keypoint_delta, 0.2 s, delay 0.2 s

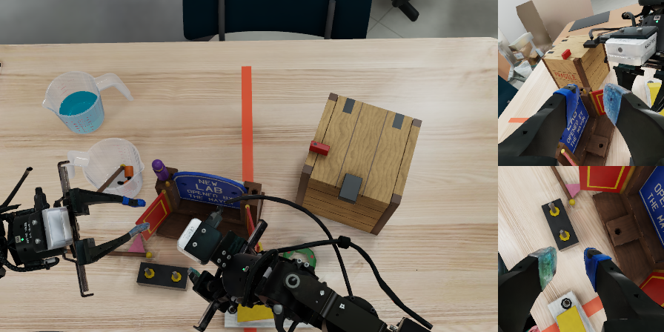R -70 746 196, -61 72 34, 50 1 86, 23. L -132 623 225, 97 7 24, 21 32 -93, 22. Camera 865, 0 90 43, 100 0 0

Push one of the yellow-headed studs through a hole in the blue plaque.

R488534503494500477489500490 L500500500501502496499499504
